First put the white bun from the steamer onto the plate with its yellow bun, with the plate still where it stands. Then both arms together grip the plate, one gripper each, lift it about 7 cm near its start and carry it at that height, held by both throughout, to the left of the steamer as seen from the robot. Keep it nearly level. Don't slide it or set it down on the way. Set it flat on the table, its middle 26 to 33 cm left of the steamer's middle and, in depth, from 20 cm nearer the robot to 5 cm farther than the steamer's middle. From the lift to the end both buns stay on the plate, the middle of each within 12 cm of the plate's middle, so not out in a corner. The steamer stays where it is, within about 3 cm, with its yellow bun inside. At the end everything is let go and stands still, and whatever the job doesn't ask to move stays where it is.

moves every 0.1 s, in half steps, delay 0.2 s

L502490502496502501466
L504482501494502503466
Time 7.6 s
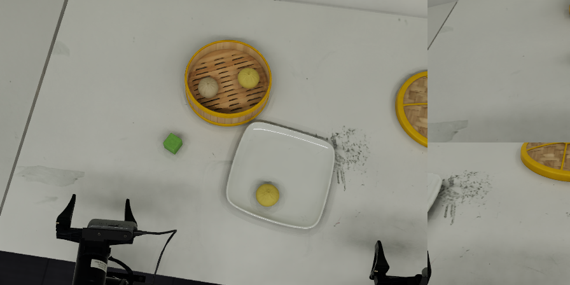C569 R592724278507540591600499493100 L437721301495536593597524496100

L510456511485506507480
L517434519479510509500
L528420536471514511500
L538416548467518509500
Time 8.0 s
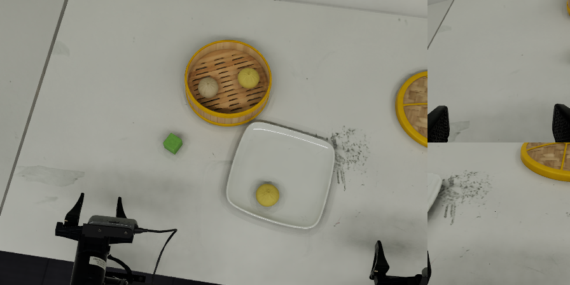C569 R592724278507540591600499493100 L437717301496540591596526493067

L547422567465522510500
L553430578465524510500
L560446594465530510500
L563456603467530507500
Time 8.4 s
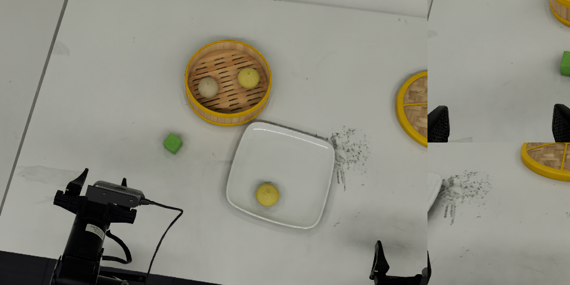C569 R592724278507540591600499493100 L443703310501556583593530478067

L569474612466532505500
L574486618468532505500
L579506623470534503500
L581520627470536501500
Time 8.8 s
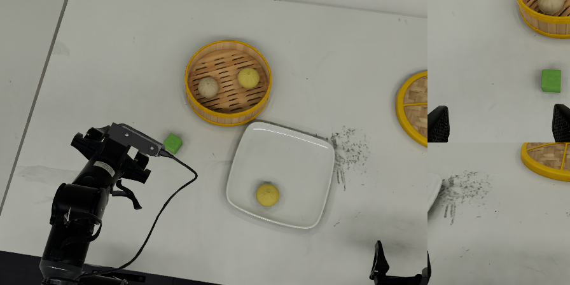C569 R592724278507540591600499493100 L454696327511571569586528457067

L590540627471540499500
L593550625475542496500
L596570618477542494500
L598584614477544494500
